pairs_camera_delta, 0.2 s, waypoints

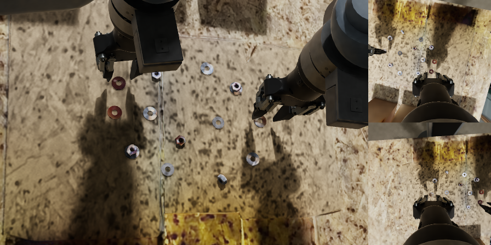R 129 -9 775, -25 32 91, -97 -10 -23, 33. L -96 -69 735, -24 32 92, -95 12 -29, 34. Camera 700, 25 -32 -91

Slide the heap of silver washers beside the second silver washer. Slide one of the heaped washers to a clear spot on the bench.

R: position x=-1 y=+2 z=+5 rotation rx=-0.1 ry=+0.2 rz=+1.0 grip=-1 | L: position x=-2 y=+3 z=+5 rotation rx=-0.4 ry=-0.2 rz=+0.1 grip=-1
